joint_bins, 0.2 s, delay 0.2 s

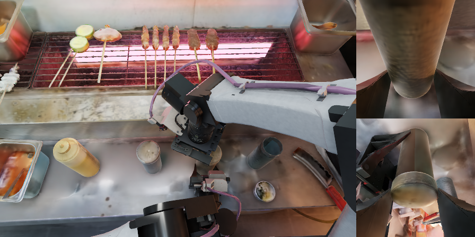R joints 42 115 74 -48 0 -21, 248 -82 150, 1 1 -100, 89 -45 0, 61. L joints -79 165 69 83 -77 -13, 238 -88 28, 100 -4 -6, -4 -100 0, 58. Camera 59 9 708, 46 -2 -89, -2 -100 1

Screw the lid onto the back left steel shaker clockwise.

128 127 128 127 128 125 151 128 128 128 128 128 128 138
